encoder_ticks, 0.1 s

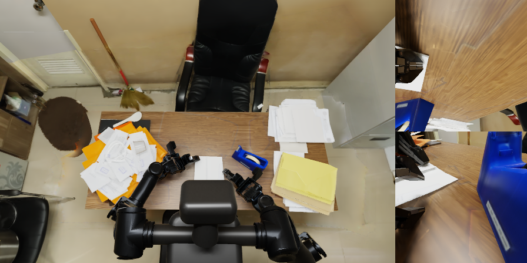R joints 27 -34 17 -104 -103 18 -15, 292 -144 29, 56 54 -63, -45 -44 -78, 45. L joints -4 21 -26 -82 98 41 22, 380 25 24, 33 -68 -65, 29 -59 76, 1. Camera 40 23 1342, 36 0 -93, 1 -100 0
2352,1661,2244,861,879,2254,1882,45,2004,2289,1750,1119,3165,2513,2293,1

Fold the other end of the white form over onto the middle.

2350,1668,2249,857,882,2250,1872,45,2004,2289,1750,1119,3163,2513,2290,3
